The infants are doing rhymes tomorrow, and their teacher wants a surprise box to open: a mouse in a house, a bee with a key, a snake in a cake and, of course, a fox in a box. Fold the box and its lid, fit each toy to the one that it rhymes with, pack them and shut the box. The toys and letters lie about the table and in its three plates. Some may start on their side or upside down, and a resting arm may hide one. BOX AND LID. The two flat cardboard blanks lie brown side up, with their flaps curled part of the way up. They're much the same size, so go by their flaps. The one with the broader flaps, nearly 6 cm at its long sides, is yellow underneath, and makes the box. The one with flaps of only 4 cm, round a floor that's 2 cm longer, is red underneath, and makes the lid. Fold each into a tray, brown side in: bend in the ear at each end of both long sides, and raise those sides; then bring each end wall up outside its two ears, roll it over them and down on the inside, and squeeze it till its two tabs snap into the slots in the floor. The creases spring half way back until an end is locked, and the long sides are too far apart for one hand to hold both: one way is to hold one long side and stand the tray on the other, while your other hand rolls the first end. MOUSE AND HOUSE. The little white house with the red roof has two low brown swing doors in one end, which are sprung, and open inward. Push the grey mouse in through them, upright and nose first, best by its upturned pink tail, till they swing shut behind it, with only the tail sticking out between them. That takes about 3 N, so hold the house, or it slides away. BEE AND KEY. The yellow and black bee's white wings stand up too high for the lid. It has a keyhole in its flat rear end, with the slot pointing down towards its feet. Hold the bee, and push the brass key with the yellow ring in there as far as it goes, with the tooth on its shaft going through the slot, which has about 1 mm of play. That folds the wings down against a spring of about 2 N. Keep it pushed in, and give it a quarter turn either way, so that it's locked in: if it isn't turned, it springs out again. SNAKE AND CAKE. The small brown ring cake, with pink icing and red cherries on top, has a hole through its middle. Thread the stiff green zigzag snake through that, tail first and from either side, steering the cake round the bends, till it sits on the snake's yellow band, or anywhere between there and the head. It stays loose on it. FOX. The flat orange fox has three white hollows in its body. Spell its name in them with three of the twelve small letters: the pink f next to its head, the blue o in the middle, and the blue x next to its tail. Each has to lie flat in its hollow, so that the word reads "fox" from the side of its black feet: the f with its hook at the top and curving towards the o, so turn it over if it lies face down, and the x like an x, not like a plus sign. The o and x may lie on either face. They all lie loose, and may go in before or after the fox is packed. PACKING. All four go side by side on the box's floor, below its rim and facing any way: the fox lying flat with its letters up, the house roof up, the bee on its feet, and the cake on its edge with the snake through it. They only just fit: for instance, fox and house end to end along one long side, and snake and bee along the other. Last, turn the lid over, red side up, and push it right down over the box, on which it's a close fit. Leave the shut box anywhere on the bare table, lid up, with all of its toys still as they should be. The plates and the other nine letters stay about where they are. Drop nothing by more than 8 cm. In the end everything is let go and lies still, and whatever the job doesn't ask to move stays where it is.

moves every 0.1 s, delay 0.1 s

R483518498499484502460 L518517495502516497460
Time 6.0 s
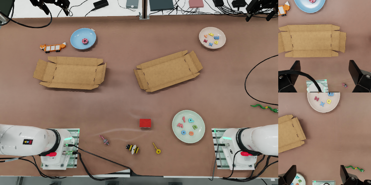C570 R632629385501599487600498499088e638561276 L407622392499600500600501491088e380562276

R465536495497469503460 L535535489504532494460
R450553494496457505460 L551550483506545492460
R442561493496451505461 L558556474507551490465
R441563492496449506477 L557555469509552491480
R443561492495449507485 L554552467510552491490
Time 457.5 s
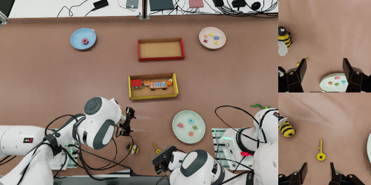C570 R526708238482594528584500554049e615563250 L488699278532594493523499597069e395577210

L494495471502504502500
L492495470503504501500
L491494470503504501500
L491494469503504501500e466510483
L493493473504503500500
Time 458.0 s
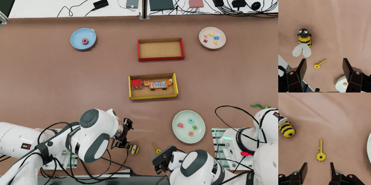C570 R526708238482594528584500554049e615563250 L484700263530595489529502596069e385576208

L495497480504502500500
L497500487505501500500
L500501493505500499500
L503501495505500498500
L504501496505500498500
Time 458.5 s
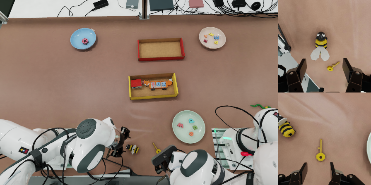C570 R526708238482594529584500554049e615563250 L480702252528595485534505594069e377576207

L505501497505500498500
L505500498505500498500
L505500498505500498500
L505500498505500498500
L506500499506500498500
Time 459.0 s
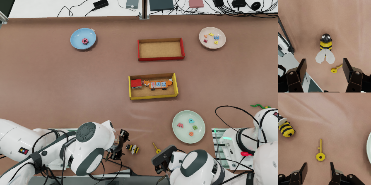C570 R526708238482594529584500554049e615563250 L478704249527595485535505594069e376577207

L507498502506500498500
L508497503505500497500
L508496505505499497500
L508495505505499497500
L508496505505500498500
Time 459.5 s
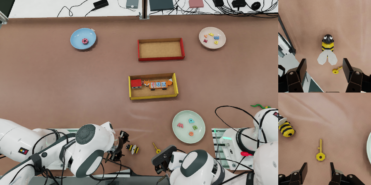C570 R526708238482594529584500554049e615563250 L478705247527595485535505594069e376577207

L508495505505500498500
L508495504505500498500
L507495503504500498500
L506496502
L504498501
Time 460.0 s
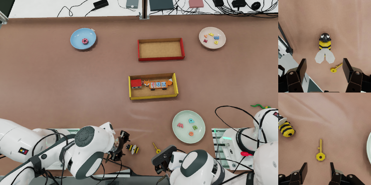C570 R526708238482594529584500554049e615563250 L479704249529595489535500594069e375579204

hold
hold
L499501498
L499501498
L499501498
